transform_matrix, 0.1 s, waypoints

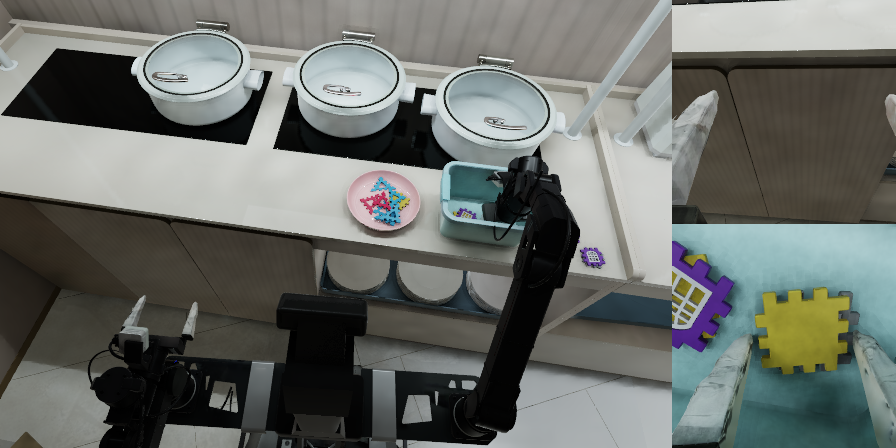R 455 -406 21, 26 2 -96, 13 -99 2, 61. L 134 330 112, 100 -1 -6, -1 -100 -6, 99. Camera -120 -27 894, 52 3 -85, 8 -100 1
right matrix: 0.956 0.130 0.263 0.455 0.130 -0.991 0.016 -0.406 0.263 0.019 -0.965 0.021; gripper: 0.061
left matrix: 0.055 -0.009 0.998 0.134 -0.062 -0.998 -0.005 0.330 0.997 -0.061 -0.055 0.112; gripper: 0.099

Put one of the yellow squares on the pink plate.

right matrix: 0.958 0.135 0.253 0.457 0.136 -0.991 0.015 -0.407 0.253 0.020 -0.967 0.021; gripper: 0.044
